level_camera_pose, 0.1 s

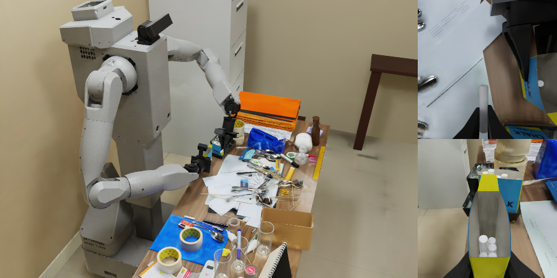R -10 1256 1658, 34 29 89, 93 1 -36, 25. L 72 1195 1665, -20 89 -40, -87 2 48, 8. Camera 1310, 0 56 83, 100 0 0
R498814664534529589593501464025 L518799666480589460413502548008

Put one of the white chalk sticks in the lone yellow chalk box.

R501816666533528590594500465022 L515798667481589458409500541004
